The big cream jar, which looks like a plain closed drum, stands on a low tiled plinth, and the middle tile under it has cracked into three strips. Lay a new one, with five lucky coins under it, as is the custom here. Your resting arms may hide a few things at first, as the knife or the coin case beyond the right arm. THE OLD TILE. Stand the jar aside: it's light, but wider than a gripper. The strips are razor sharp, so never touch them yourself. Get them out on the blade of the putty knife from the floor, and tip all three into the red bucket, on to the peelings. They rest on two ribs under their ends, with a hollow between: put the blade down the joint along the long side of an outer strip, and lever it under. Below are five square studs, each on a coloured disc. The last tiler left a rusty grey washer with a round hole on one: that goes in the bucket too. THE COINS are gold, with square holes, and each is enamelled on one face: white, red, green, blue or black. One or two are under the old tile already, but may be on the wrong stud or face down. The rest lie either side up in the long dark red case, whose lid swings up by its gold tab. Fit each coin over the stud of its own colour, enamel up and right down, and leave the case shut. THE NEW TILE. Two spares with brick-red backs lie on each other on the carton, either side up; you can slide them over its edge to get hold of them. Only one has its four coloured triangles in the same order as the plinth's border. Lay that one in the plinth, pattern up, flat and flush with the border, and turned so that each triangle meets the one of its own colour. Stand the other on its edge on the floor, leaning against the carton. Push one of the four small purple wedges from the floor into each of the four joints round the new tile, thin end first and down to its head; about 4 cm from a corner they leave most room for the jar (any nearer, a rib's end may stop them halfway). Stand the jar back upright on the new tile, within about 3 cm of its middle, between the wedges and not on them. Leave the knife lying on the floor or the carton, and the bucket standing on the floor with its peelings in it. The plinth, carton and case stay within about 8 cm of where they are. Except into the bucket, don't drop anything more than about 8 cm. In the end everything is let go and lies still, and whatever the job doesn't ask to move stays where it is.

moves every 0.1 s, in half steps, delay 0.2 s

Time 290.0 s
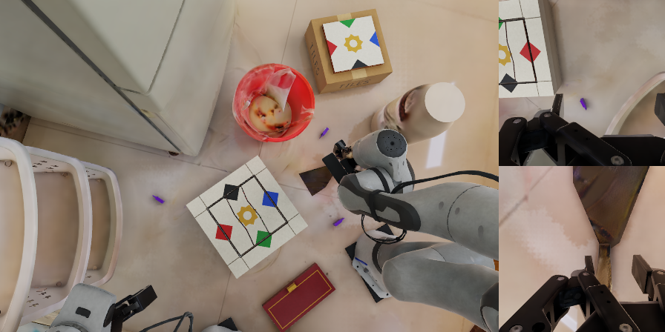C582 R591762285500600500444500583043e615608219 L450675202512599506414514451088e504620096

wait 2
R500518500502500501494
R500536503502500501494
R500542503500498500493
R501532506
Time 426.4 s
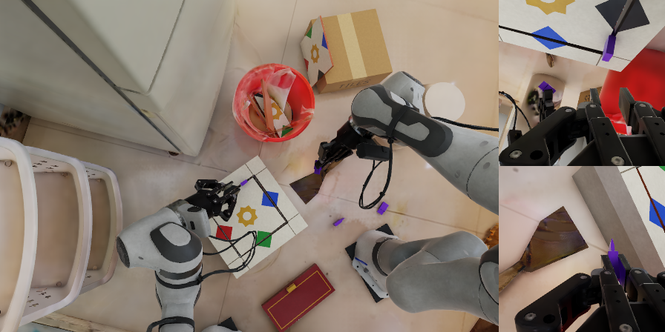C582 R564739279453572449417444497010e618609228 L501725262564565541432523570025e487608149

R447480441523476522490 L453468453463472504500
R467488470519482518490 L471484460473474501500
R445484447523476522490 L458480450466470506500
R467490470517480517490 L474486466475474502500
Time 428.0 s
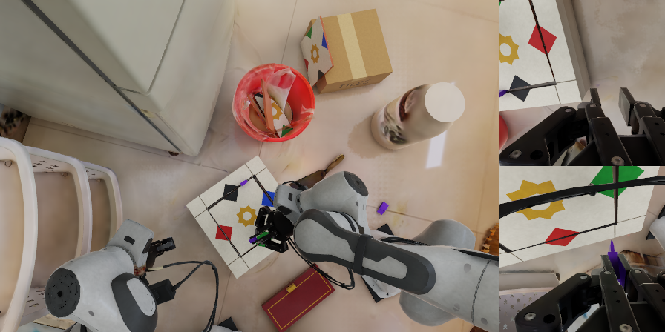C582 R515728224443571459547487413010e629608206 L458711226523597508410525464025e503610123

R495566496506492505490
R490546502
R492512504
R499502502
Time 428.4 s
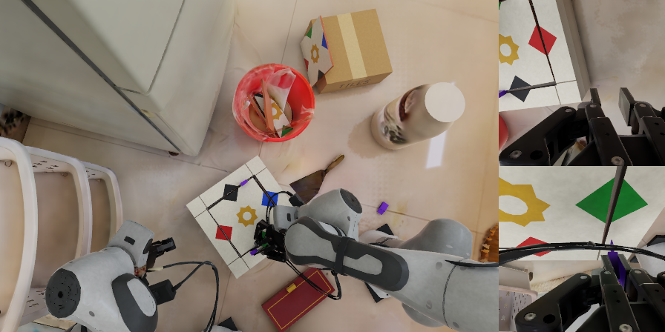C582 R515739217443571459559500419010e622607208 L458711226523597508410525464025e503610123

hold
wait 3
R500506500503502500490
R500514500
R500516497
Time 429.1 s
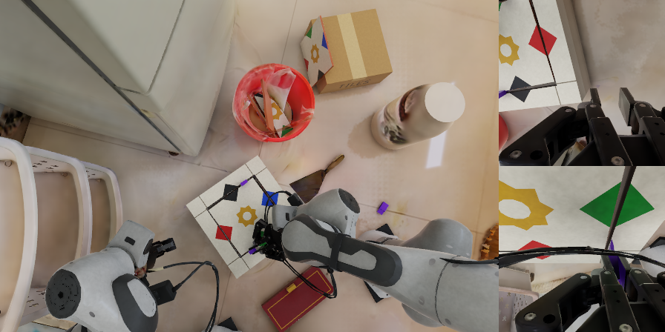C582 R515740218442571460558501418010e619607209 L458711226523597508410525464025e503610122

R499514502
R497508503
R499508502
R499506502
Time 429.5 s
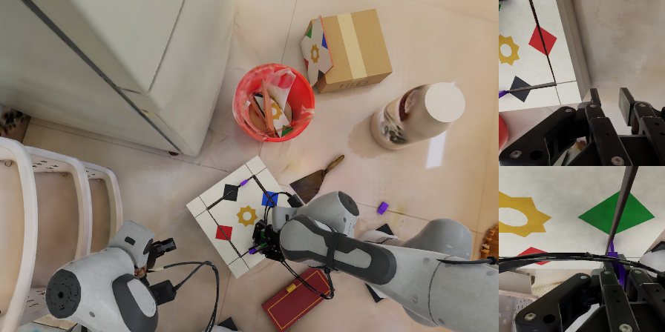C582 R515742217442572461558502418010e617607210 L458711225523597508410525464025e503610122

R499504502
hold
hold
hold
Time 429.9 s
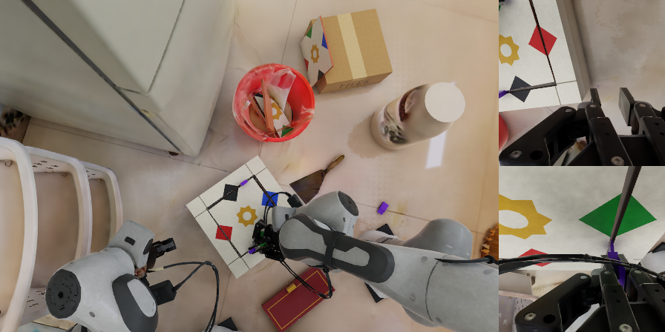C582 R515743218442571461558502418010e616607210 L458711225523597508410525464025e503610122

hold
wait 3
R500508500
R499518502
R499518502
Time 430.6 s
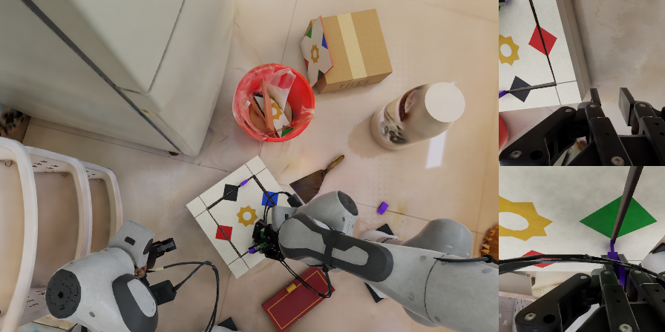C582 R515743218442572461558502418010e616607210 L458711225523597508410525464025e503610122

R500512500
R501504498
R501506498
R501506498
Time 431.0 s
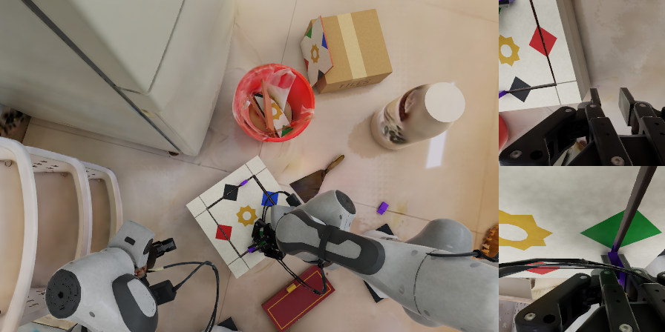C582 R515746218442571460558502418010e613608212 L458711225523597508410525464025e503610122

R501506498
R501506498
R501506498
R501506498
R501506498
R501506498
R501506498
R501506498
R501506498
R501506498
R501506498
R501506498
R501504498500500497514
R501500498500500497514
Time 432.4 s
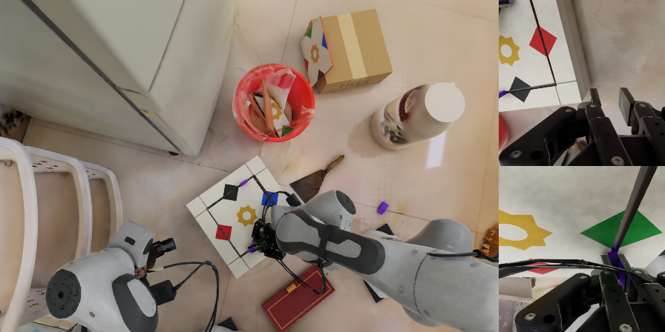C582 R515746218442571461558502418010e613608212 L458711225523597508410525464025e503610122

R501492498501500498514
R500482500501502498505
R502452494
R505428491498498499500
